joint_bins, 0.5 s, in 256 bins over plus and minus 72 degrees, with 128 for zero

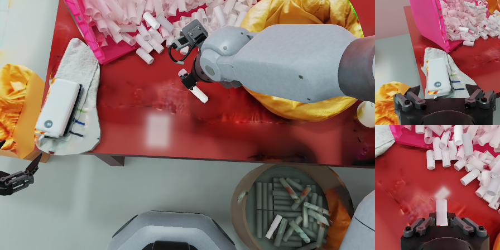R joints 50 74 -115 92 126 -24 2, 527 -36 71, 24 24 -94, 72 -70 0, 21. L joints 120 -70 -70 -137 -26 29 27, 306 329 146, 79 -21 -57, -27 -96 -3, 90. Camera 176 -51 907, 26 1 -97, 5 -100 0

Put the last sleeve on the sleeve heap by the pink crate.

130 130 131 120 138 123 132 0 128 128 128 128 128 128 128 255
